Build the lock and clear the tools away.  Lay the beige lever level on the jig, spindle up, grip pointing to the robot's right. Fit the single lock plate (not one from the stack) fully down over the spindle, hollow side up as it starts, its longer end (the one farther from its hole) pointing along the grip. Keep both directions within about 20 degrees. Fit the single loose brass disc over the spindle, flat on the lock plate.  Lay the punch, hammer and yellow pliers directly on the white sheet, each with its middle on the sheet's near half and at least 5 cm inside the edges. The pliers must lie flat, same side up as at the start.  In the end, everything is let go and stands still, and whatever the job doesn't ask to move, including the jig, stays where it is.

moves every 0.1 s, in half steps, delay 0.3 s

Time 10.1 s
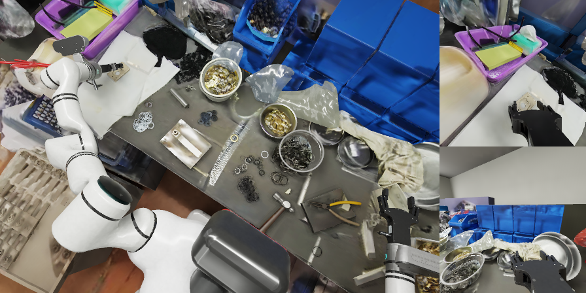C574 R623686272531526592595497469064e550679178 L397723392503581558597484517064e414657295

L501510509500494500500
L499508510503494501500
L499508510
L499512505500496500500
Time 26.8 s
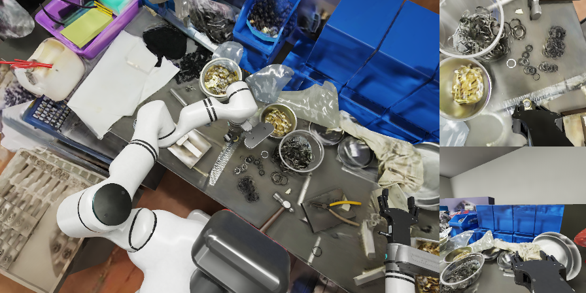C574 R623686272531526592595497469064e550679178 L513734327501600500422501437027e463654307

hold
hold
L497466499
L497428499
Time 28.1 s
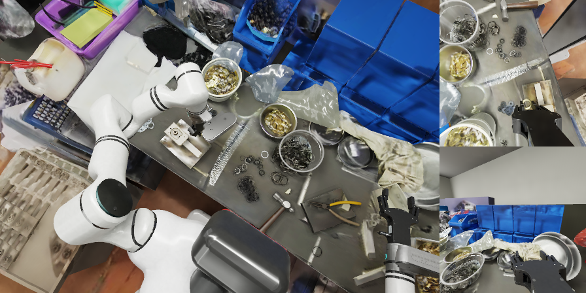C574 R623686272531526592595497469064e550679178 L478712326501600500422501438027e433651309

L456522504
L485514502
L494504501
hold
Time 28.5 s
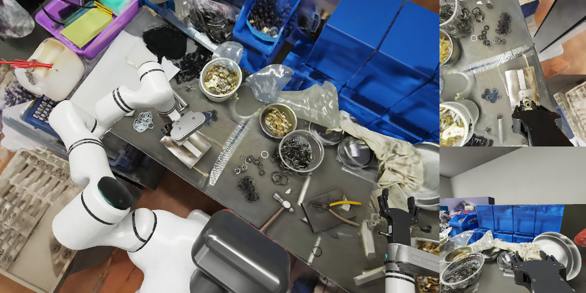C574 R623686272531526592595497469064e550679178 L462715326500600499422500437027e418648305

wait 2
L497504502
L494508501
L490510503
L492510502
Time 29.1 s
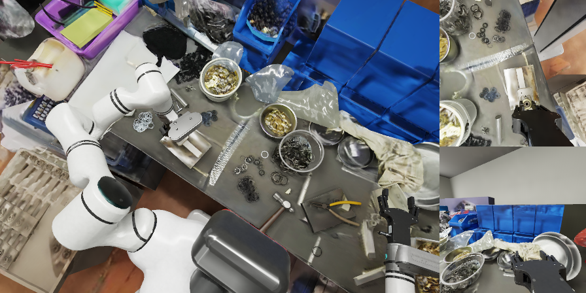C574 R623686272531526592595497469064e550679178 L462715326501600499422500437027e416648304

L496510500
L499510498
L502508499
L500508500
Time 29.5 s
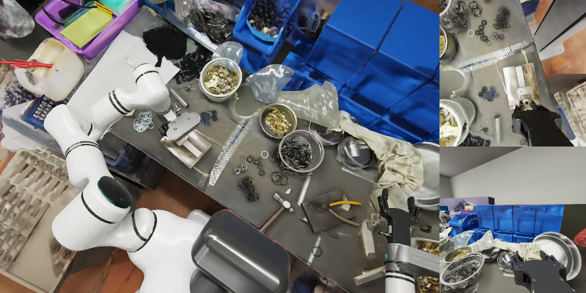C574 R623686272531526592595497469064e550679178 L460717327500600500422500437027e415649303

L499508498
L499506498
L502504499
hold
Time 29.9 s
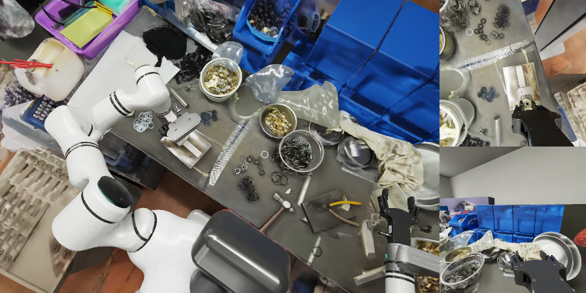C574 R623686272531526592595497469064e550679178 L460719327500600500422500437027e415649303

hold
hold
L501500497500500500514
L501498497500500500511
L502498499500500500508
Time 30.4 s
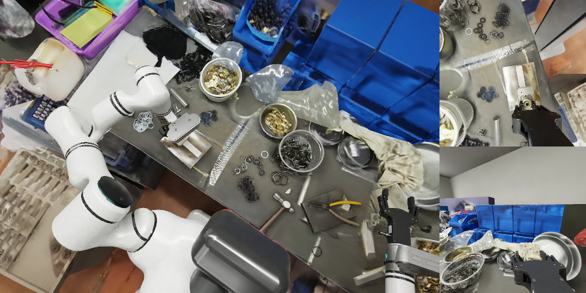C574 R623686272531526592595497469064e550679178 L460719327500600500422500437027e415650303

hold
hold
hold
hold
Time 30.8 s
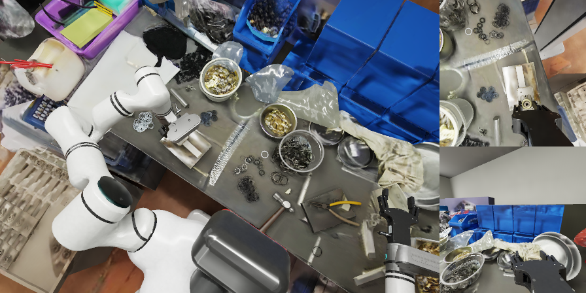C574 R623686272531526592595497469064e550679178 L460719327500600500422500437036e415649303

L500488500
L500474500
L537466472500474500500
L577464441498448501500
L604482421497450499500
L610500415497454502500e597516527
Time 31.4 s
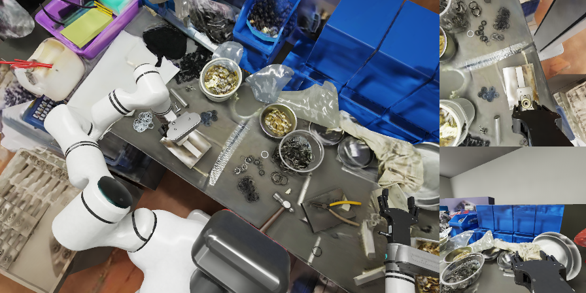C574 R623686272531526592595497469064e550679178 L462715324499600499430499429037e420650305

L611508412497452502500e605510522
L611506417498454501500
L612508414498454501500
L613508411498452501500
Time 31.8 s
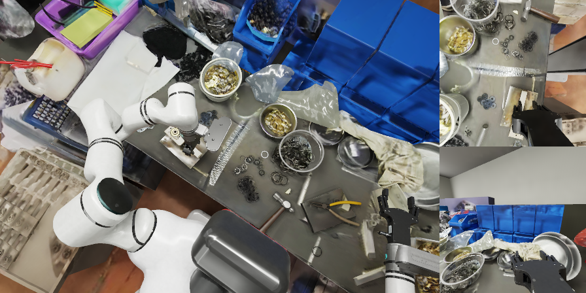C574 R623686272531526592595497469064e550679178 L484714308499600497465497406037e438654308

L612508410497452502500e619498477
L612508410497454502500e612484474
L612508414499454503500
L612508410498452504500
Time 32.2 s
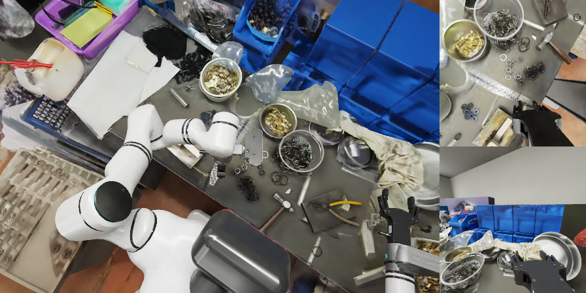C574 R623686272531526592595497469064e550679178 L506716290498600494504494400037e462657304

L611508408498452504500
L611508408498452504500e596460438
L595510417499458503500e581454444
L584510433499462503500
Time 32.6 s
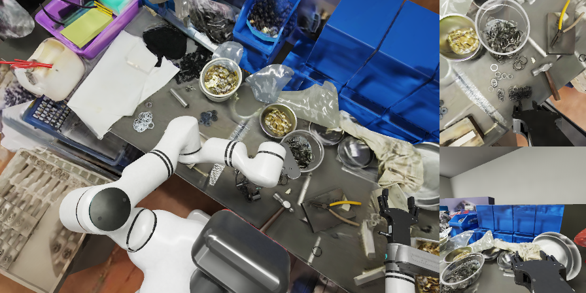C574 R623686272531526592595497469064e550679178 L529718273498600492543494410037e484654294

L555514452499472503500
L533518469500482500500
L514512488500490500500
L505502497
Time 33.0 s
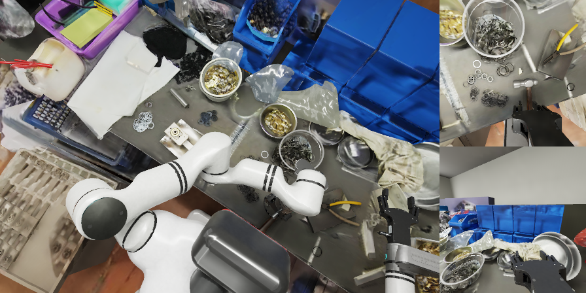C574 R623686272531526592595497469064e550679178 L545721259497599490567495426037e497647284

hold
hold
hold
L508518509
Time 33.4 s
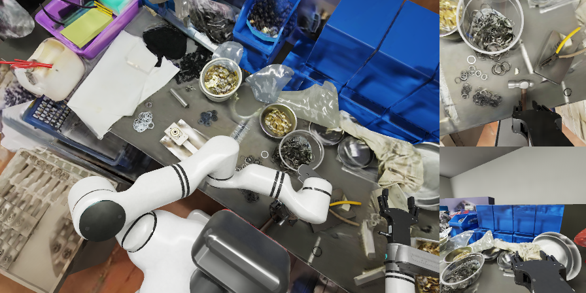C574 R623686272531526592595497469064e550679178 L547722257498600490570495429037e500645282

L513536518
L515540519
L518536515
L514526508
L507520500
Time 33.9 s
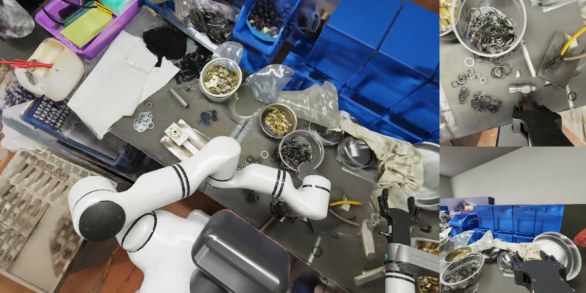C574 R623686272531526592595497469064e550679178 L549728260497599490571495429037e500644281

L502510499500500500471
L500502500500500500471
L500500500500500500481
L500498500500500500488
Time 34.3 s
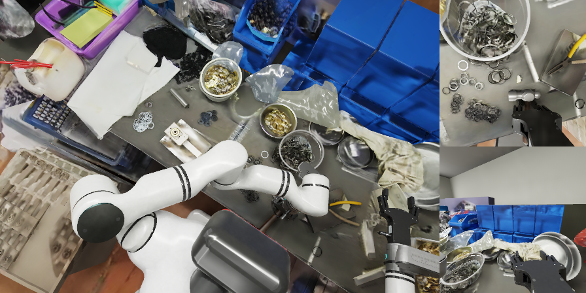C574 R623686272531526592595497469064e550679178 L551733261498599490571495430027e502641280

L500498500500500500488
L500498500500500500488
hold
hold
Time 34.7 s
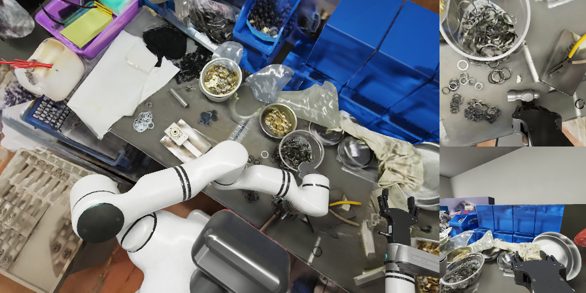C574 R623686272531526592595497469064e550679178 L551733261498599490571495430021e502641280

L500462500
L500426500
L467426531500514500490
L429444562500526500490
L401468588501526502490
L393482590501524502490e410500601
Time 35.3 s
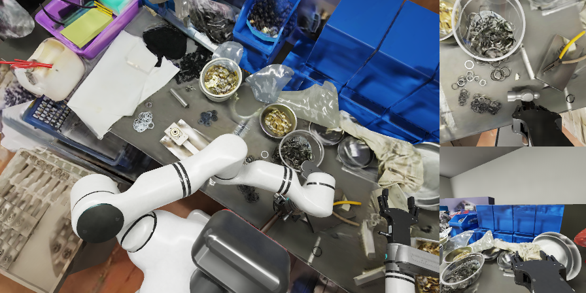C574 R623686272531526592595497469064e550679178 L549721261498599490567494426021e499638287

L386488587501524502490e403498588
L388486586501524502490
L387486584503522501490
L385488581503522501490
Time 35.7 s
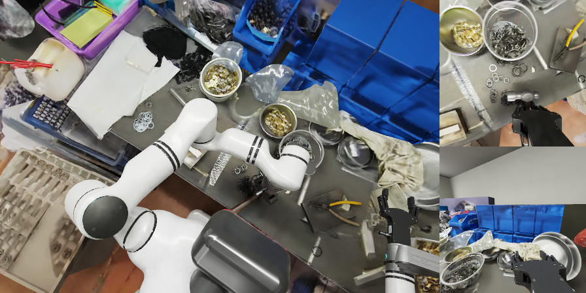C574 R623686272531526592595497469064e550679178 L527716278495600492550495413021e483638305

L381488578501522502490
L382486575501522502490
L381486574501522502490e374492513
L380486572501522502490e371490501
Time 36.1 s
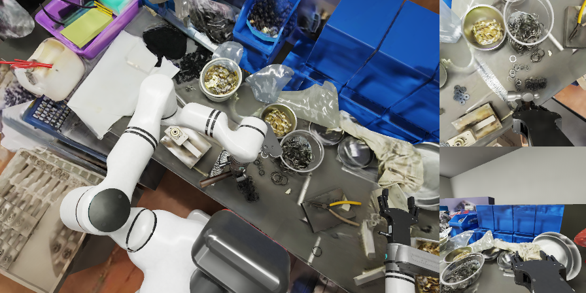C574 R623686272531526592595497469064e550679178 L501713296493600494529496404021e457636316

L376492569501522502490
L374496566501522502490
L373500564503520501490
L372500563503520501490
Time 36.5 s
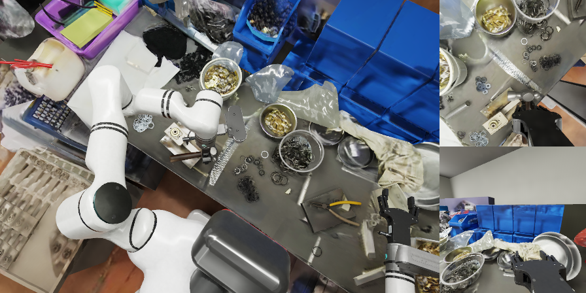C574 R623686272531526592595497469064e550679178 L477711310492600496509497400021e432632316

L370500559501522502490
L369500557501520502490e408472438
L367500554503520501490e421474435
L367504549501520502490
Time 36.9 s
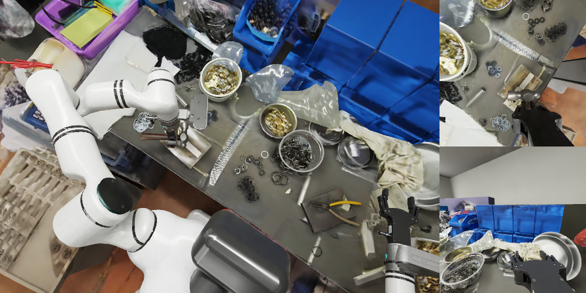C574 R623686272531526592595497469064e550679178 L455711321492600498491498400021e412626309

L368512547501520502490
L370518547503520501490
L370526543501520502490
L371528540501522502490
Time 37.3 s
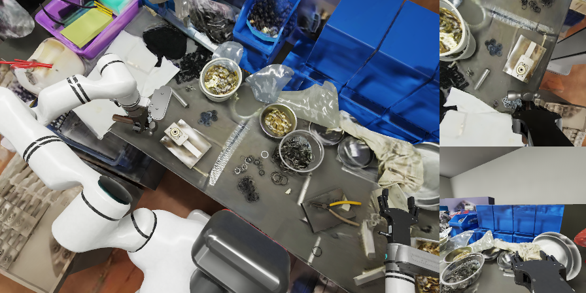C574 R623686272531526592595497469064e550679178 L429712332492600501472499404021e398621298

L377530539502522499490
L378530536502522499490e495536487
L395530531502518499490e503540498
L412534523501516497490
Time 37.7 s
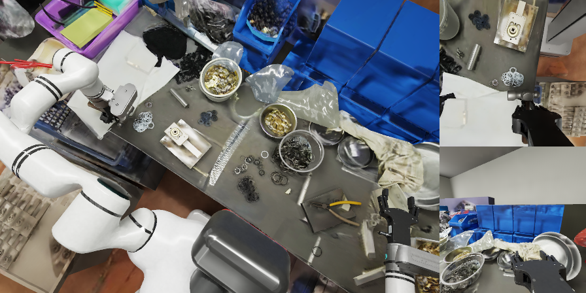C574 R623686272531526592595497469064e550679178 L402717342492600503453499411021e394622292

L446530518501510497490
L473528513
L493518508
L499506503
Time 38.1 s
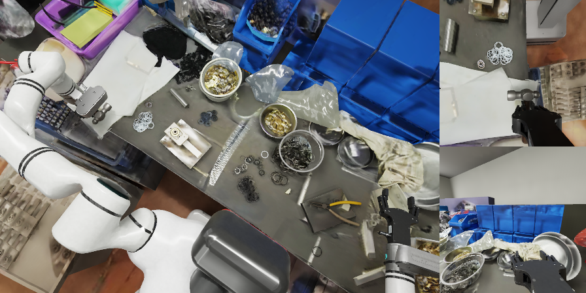C574 R623686272531526592595497469064e550679178 L382724347493600505443500418021e395628292

hold
hold
hold
R492508498496508514467 L499502503500502500490
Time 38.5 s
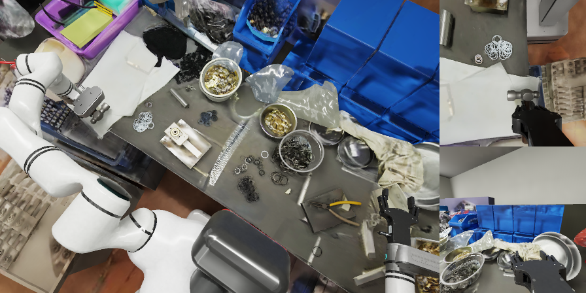C574 R623686272531526592595497469064e550679178 L382725347493600505443500418021e396630293

R485514497494518529467 L500506504
R470526496487526545478 L502510503
R462534494481532559494e514498501 L502510503
R455536494475530561500e549496504 L500510504500504500490
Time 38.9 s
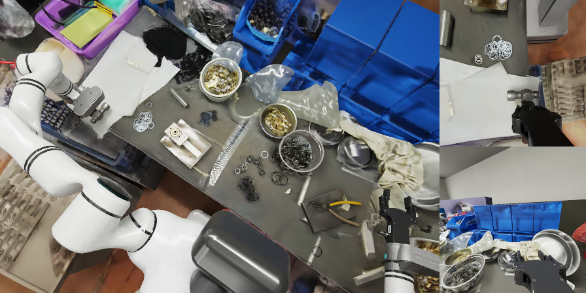C574 R622688272533531589592508463038e550679179 L382726348493600505442500418021e396630294

R456540488472528560500 L500510504
R453540490471524558500 L502510503
R448540493470520559500e596478551 L502510503
R446540494467520554500e594470559 L499508503
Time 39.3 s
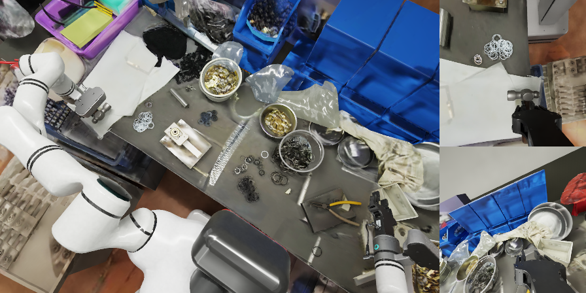C574 R611698270529564571564543436032e559678184 L383728349493600505441500419021e397632295

R447540492462522550500 L498508501
R443540494458526547500 L498508501
R443540494456530544500 L500506500
R446540494456536539500e535464572 L500506500
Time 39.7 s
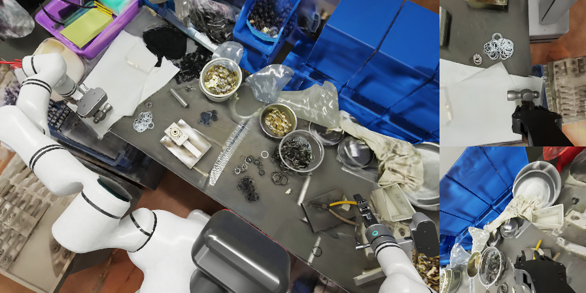C574 R600706268510585552534546418032e572674196 L383729349493600505441500419021e398633295

R449538495454540536500e528462565 L500506500
R468532493459534526500 L498506501
R477528497466530517500 L498504501
R483522498475522512500
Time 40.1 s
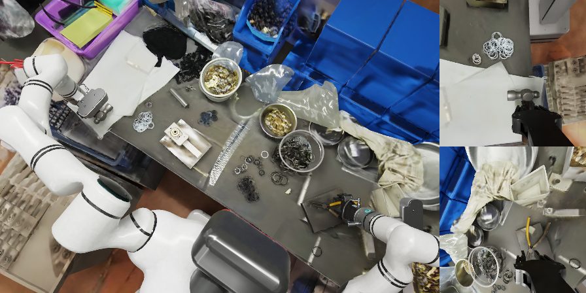C574 R589715266491597521496521402032e579668211 L383730349493600505441500419021e398633295

R487514501484514509500e513480515 L500504500
R497506502493508504500e520486498 L499504498500502500514
R505500501 L497502499500500500511
L497500499500500500508
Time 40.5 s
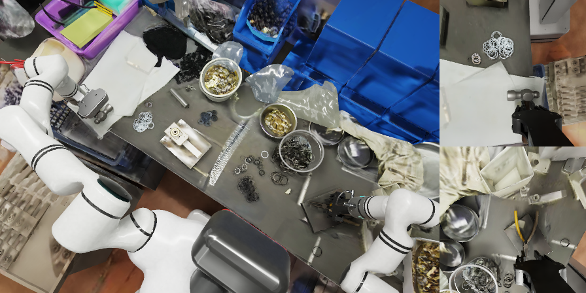C574 R585720265483598504478500403032e581664219 L383731349493600505441500419021e399634296

hold
hold
hold
R500504500 L500474500
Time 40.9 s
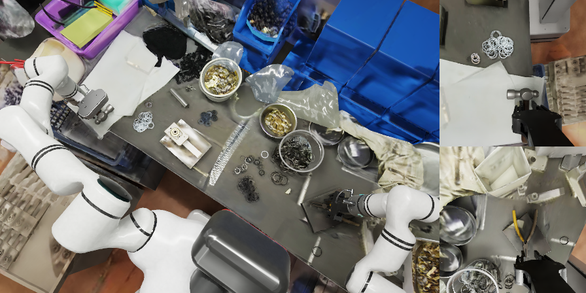C574 R585720265483598504477500403032e582663219 L382731349493600505441500419031e398632295

R499508503 L500446500
R499514503 L539444512502504503512
R499518503500498500500 L582456522504506507512
R500520500e509498488 L611478528506512506508
R500518500e513496486 L614492529504512507500
R503514498 L622498531504510507500
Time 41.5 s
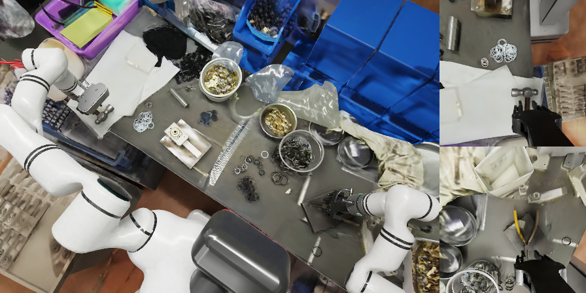C574 R585722266483598504478500402032e582663219 L392721352492599507440501420040e397629296

R503514498 L628498534506510506500
R501514497 L628498534506512506500
R499514498 L627498532506512506500e571532551
R497512499 L630498533505512504500e584532549
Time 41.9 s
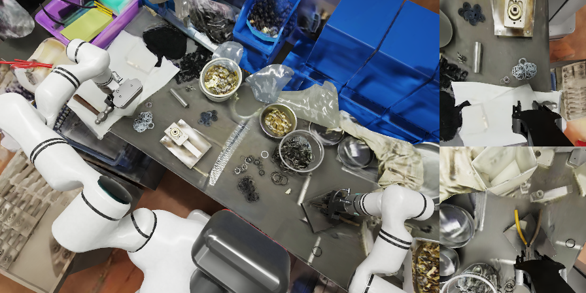C574 R586726266483598504478500402032e583663217 L416720358488599511436501423042e404629302

R497510499 L631500530505510504500
R499508498e508496493 L613504527503510505500
R499508498e509496492 L596506523503510505500
R502506499 L564512514502506503500
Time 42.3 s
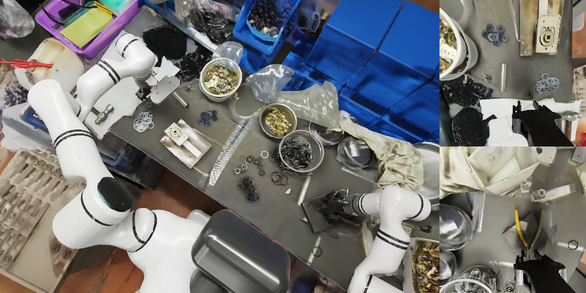C574 R585728266483598504478500402032e583663216 L441720365484597516431501428042e418634312

R500504500 L541518506501504502500
R499504498500500500468 L515514503
R499506498500500500468 L507504500
R499506498500500500480
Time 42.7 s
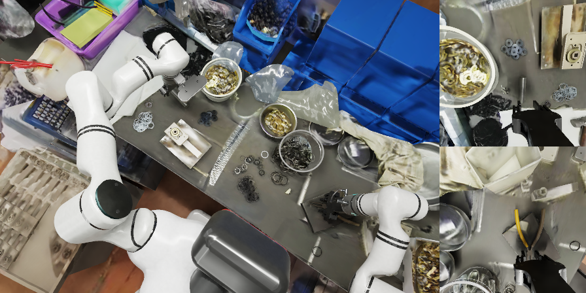C574 R585729266483598504478500402032e584663216 L455722368483597518428500431042e431636316

R497504499500500500487
R497504499500500500487
R499504498500500500487
hold
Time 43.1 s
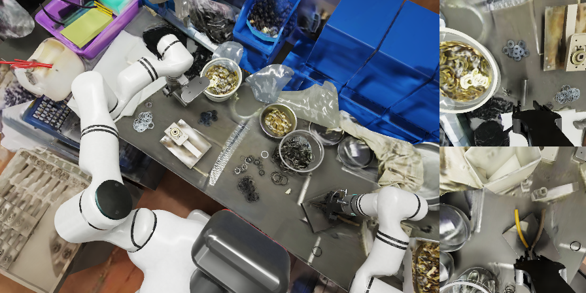C574 R585729266483598504478500402014e584663216 L456722368483597518427500431042e433637317

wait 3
R497484499 L501506497
R497464499 L504512495
R501436502 L508520493
R503420501 L509524492500498500500
R455436489500506500490 L508524491
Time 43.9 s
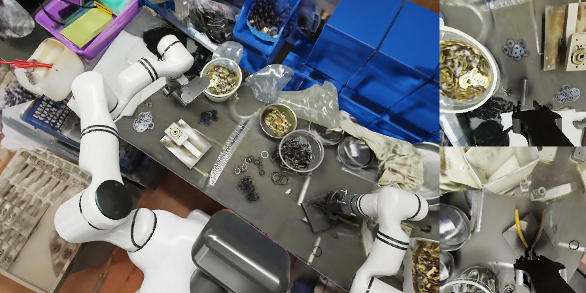C574 R585726266483598504478500402014e584662216 L456723368482597519428500431042e433637317

R404458477500514500490e485518495 L510522490
R371484469499516503490e467534491 L510520490
R373494468500516500490 L508520491
R372516470500516500490 L505516493
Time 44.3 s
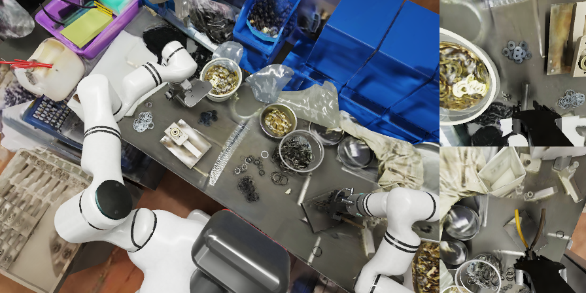C574 R576713265484599505471500404014e583662218 L458728367482597519428500430042e435640316

R376534473501516502490 L503516494
R404552477499516503490e455538471 L501514497
R428562484499514503490e474528459 L500512500
R463552492501510502490 L498508501
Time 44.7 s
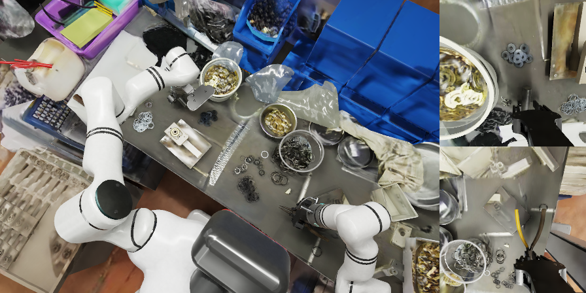C574 R550716259485599508457501410014e575669215 L459731365482597519428500430042e435641316

R476536495 L500506500
R492518498 L502504499500500500468
R496506500e531484501 L502504499500498500468
Re533482504 L502502499500500500479
